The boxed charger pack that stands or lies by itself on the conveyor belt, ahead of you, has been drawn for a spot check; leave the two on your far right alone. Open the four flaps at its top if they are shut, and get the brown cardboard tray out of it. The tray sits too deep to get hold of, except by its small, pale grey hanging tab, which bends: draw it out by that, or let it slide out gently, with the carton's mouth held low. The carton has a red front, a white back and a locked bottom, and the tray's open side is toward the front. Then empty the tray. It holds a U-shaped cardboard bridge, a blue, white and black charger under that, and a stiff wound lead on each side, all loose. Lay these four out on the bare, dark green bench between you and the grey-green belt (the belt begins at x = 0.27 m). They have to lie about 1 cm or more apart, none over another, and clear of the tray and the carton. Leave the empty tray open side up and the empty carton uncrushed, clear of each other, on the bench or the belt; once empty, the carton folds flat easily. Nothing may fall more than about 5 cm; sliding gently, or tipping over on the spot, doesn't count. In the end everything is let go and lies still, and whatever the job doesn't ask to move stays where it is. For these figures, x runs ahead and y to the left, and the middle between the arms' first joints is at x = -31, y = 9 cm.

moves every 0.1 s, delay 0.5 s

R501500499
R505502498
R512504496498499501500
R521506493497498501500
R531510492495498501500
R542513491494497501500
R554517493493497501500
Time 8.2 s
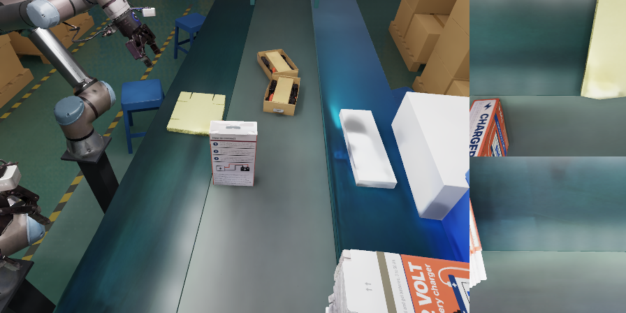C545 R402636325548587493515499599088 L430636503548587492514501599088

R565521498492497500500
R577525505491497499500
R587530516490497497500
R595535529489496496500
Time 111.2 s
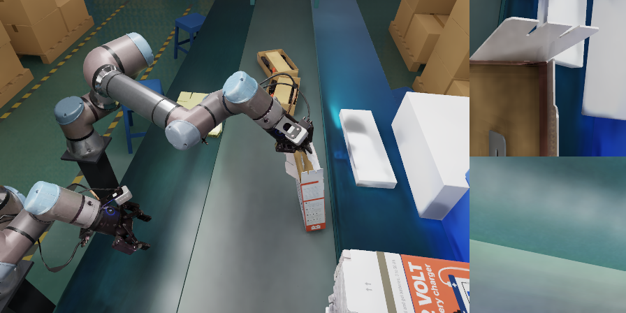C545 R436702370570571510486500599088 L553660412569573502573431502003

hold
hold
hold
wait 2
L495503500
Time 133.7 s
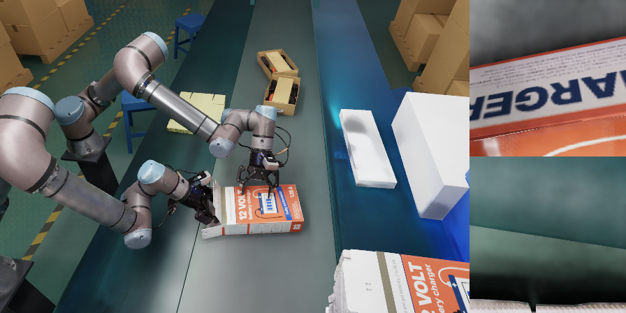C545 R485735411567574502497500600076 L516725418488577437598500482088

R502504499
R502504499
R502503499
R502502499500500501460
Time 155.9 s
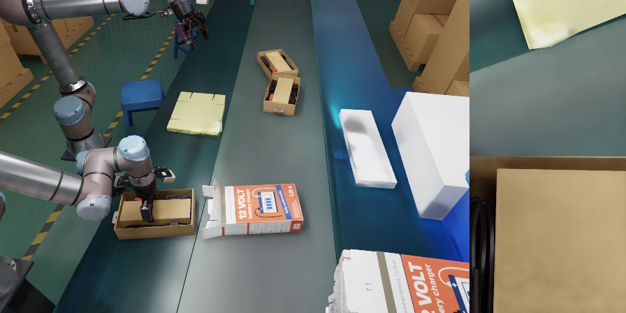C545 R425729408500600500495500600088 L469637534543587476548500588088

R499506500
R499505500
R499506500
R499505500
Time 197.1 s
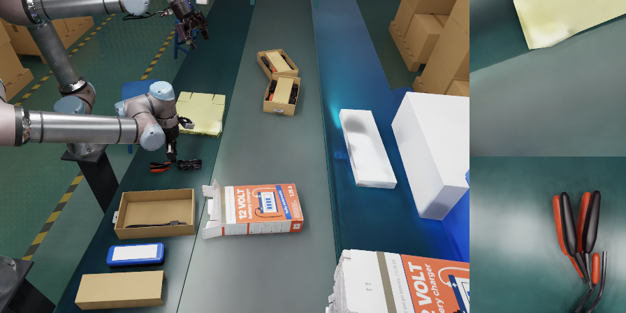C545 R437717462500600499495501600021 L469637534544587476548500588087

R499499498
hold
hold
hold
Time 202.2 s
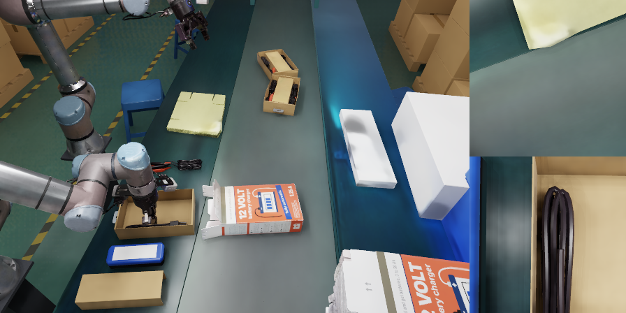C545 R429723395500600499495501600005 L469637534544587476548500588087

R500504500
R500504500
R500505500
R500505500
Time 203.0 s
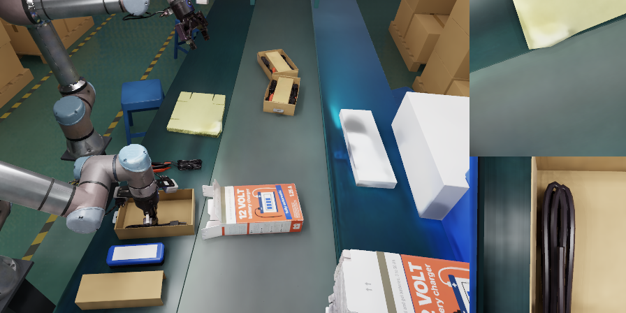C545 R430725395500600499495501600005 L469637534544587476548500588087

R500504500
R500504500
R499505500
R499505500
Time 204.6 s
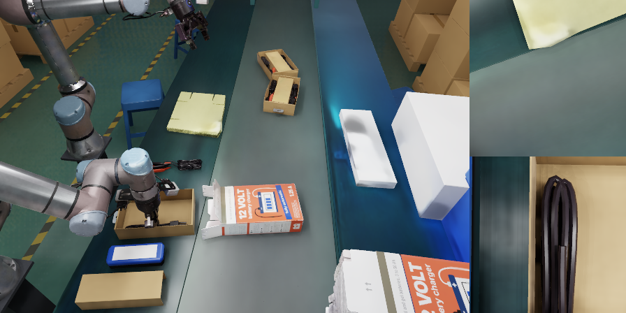C545 R430729395500600499495501600005 L469637534544587476548500588087

R499497500
R499496500
R499496500
R499497506
R499498512
R499498517
R499499519
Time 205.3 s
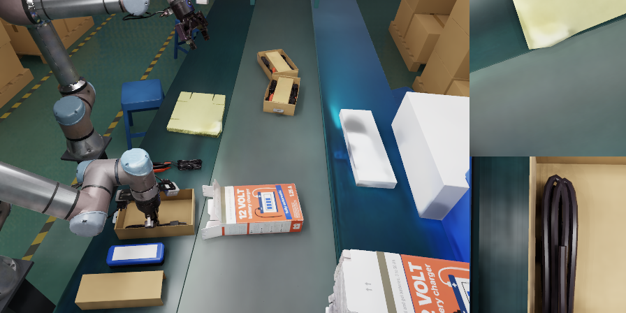C545 R430729395500600499495501600005 L469637534544587476548500588087

R499500516
R499500516
R499500515
R499500515
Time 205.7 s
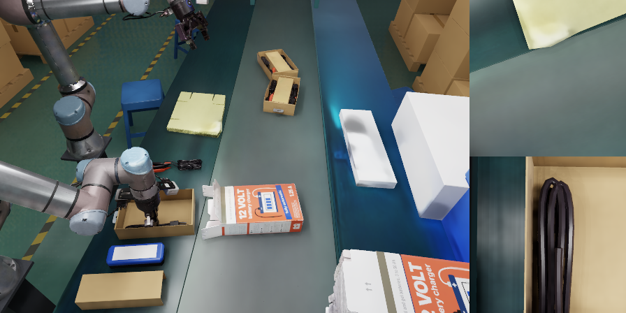C545 R430728396500600499495501600005 L469637534544587476548500588087

R499500515
R499500514
R499499513
R499499512
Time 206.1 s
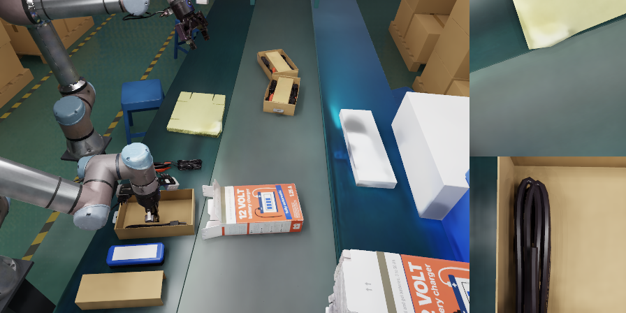C545 R429728400500600499495501600005 L469637534544587476548500588087

R499499509
R500496508
R500492508
R500489501492500499540
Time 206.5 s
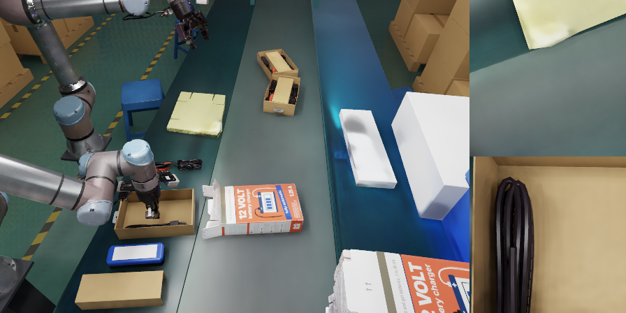C545 R429728404500600499495501600005 L469637534544587476548500588087

R501486495484500499540
R501487494485500499540
R501490495488500499540
R500494497492500499540
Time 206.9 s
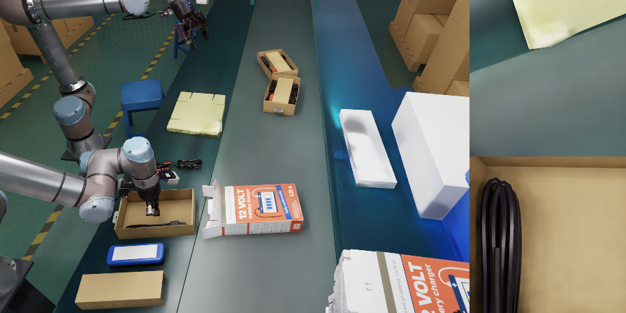C545 R429728406500600499495501600005 L469637534544587476548500588087

R500497498496500499533
R500499499498500500518
R500499500499500500516
R500500500500500500513
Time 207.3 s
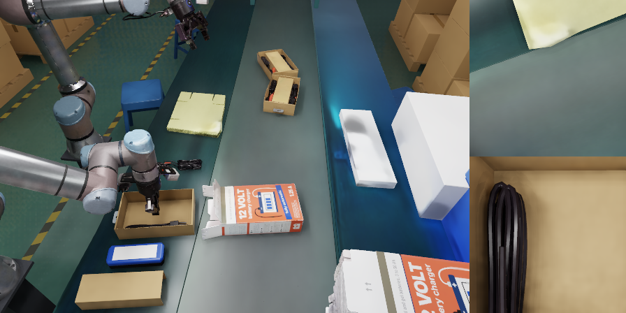C545 R429725405500599489495511599027 L469637534544587476548500588087

hold
hold
hold
R501500499503500500460
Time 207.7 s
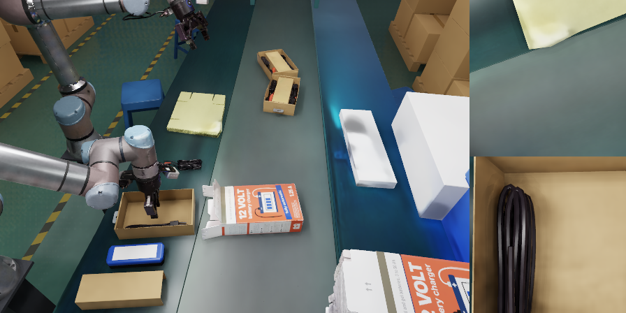C545 R429724405501599486495514599056 L469637534544587476548500588087

R502500498505500500460
R503500497508500501460
R504500496509500500490
R504500496510500501460
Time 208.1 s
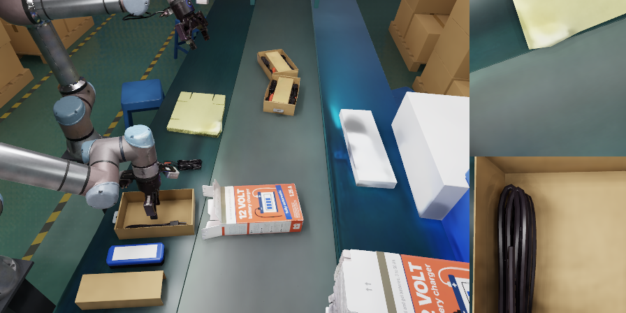C545 R429724405501599485495515599061 L469637534544587476548500588087

R504500496511500500467
R503501493508500500482
R503501491506500500484
R502502489503501500487
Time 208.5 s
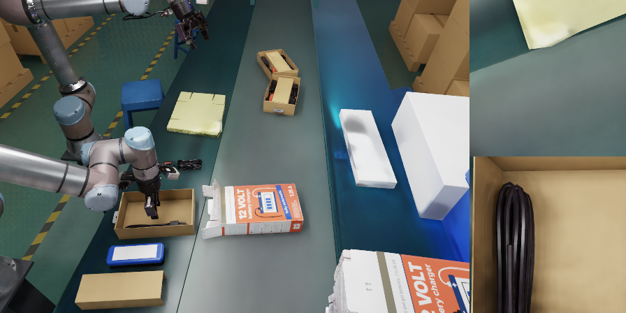C545 R430724404500600490495510599038 L469637534544587476548500588087

R502502488
R501502488
R501502489
R501502489
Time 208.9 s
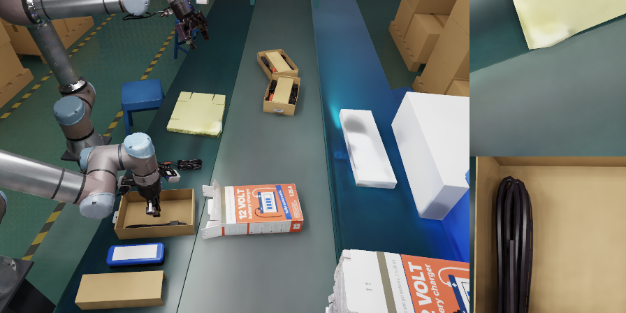C545 R430725403500600498495502600009 L469637534544587476548500588087

R501502490
R500502491
R500501492
R500501493
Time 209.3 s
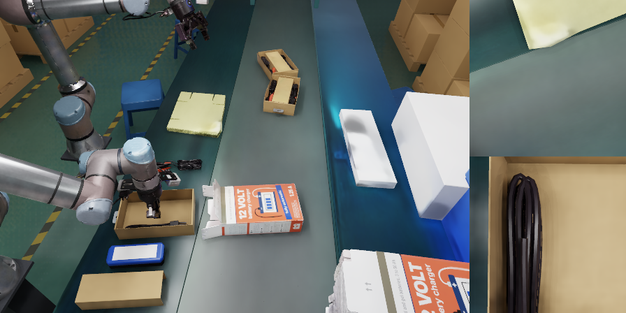C545 R431725401500600499495501600005 L469637534544587476548500588087

R500501493
R500501494
R500501494
R500501495
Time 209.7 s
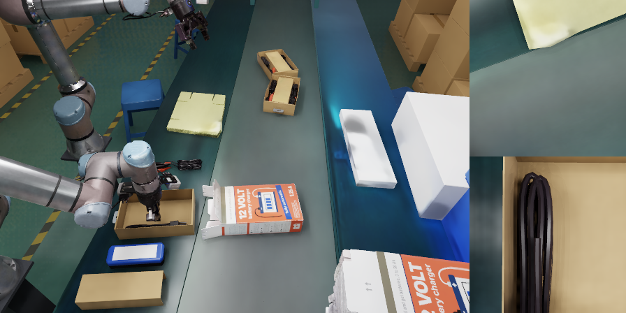C545 R431726398500600499495501600005 L469637534544587476548500588087

R500500495
R500500495
R501500495501500500496
R501500495501500500514
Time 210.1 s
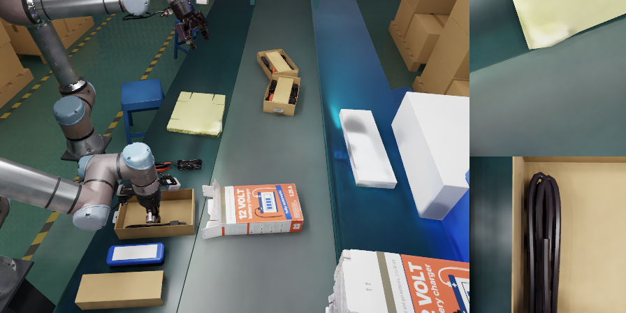C545 R431726397500600499495501600005 L469637534544587476548500588087

R501501496
R500501496
R500501496
R500501496500500500496
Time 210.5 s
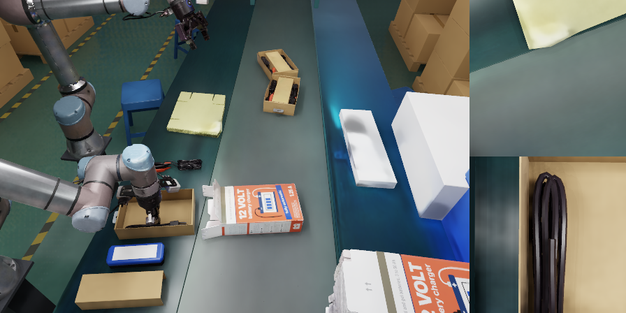C545 R431727396500600499495501600005 L469637534544587476548500588087

R500500496500500500486
R500500497500500500486
R500500498500500500486
R500500499500500500492
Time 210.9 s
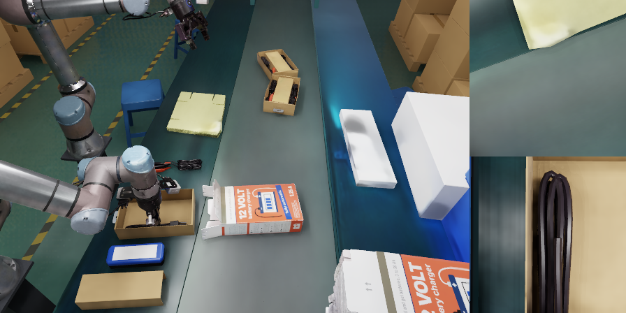C545 R431727395500600500495500600019 L469637534544587476548500588087

R500499499
hold
R500500499
R499502500
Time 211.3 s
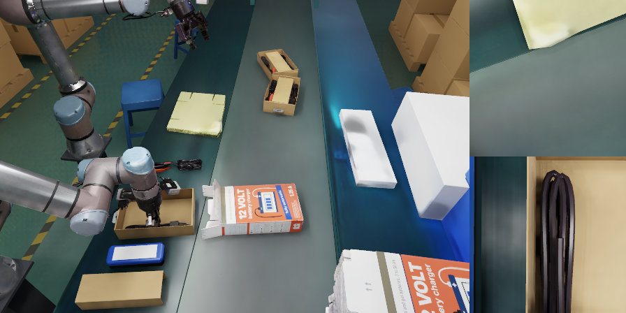C545 R431727394500600500495500600004 L469637534544587476548500588087

R499502500
R500503500
R500504500
R500504500
R500504500
R500505500
R500504500
R500505500
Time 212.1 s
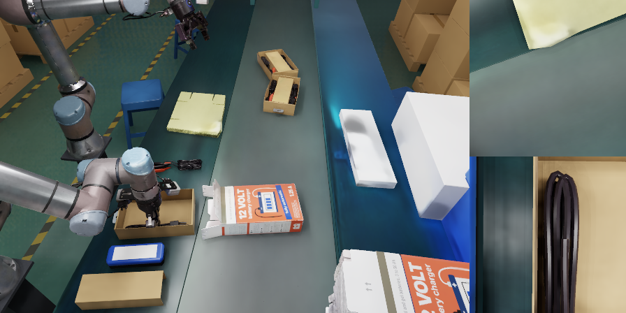C545 R431727394500600500495500600004 L469637534544587476548500588087

R500504500
R500504500
R500504500
R500504500
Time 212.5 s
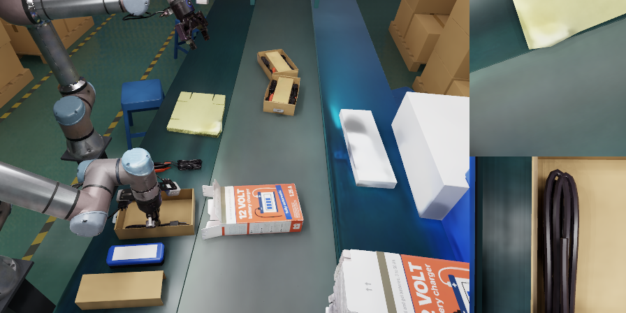C545 R431728394500600500495500600004 L469637534544587476548500588087

R500500500
R500500500
R500499500
hold
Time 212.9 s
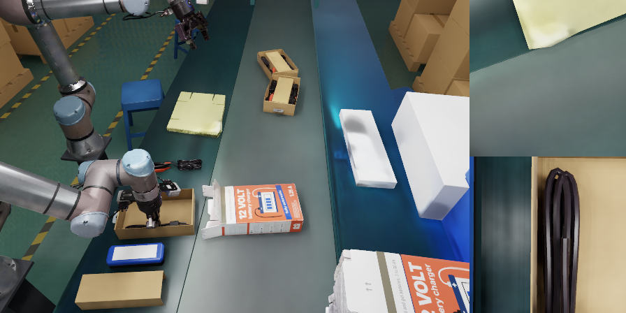C545 R431729394500600500495500600004 L469637534544587476548500588087

R499499501
R499499502
R499500503
R499500504
R499500510
R499500515
R499500519
R499500520
R498501520
